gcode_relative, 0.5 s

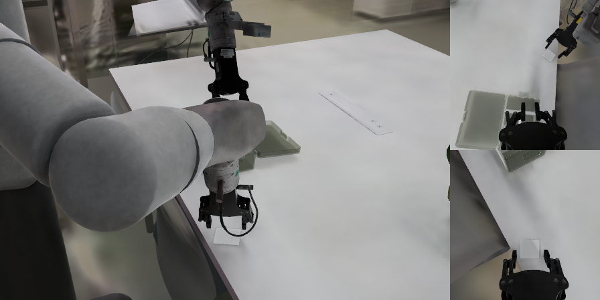R 358 -183 45, 19 32 -93, 89 -46 2, 57. L 461 29 152, -8 -52 -85, -97 -15 18, 20. Camera 82 -830 613, 34 79 -51, 92 -39 0

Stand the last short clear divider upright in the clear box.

T1 G91 G1 X-1.3 Y-6.8 Z-10.7 A-0.3 B0.7 C-0.8 S58.2
T2 G91 G1 X0.3 Y-10.4 Z11.0 A0.0 B1.6 C1.2 S20.6
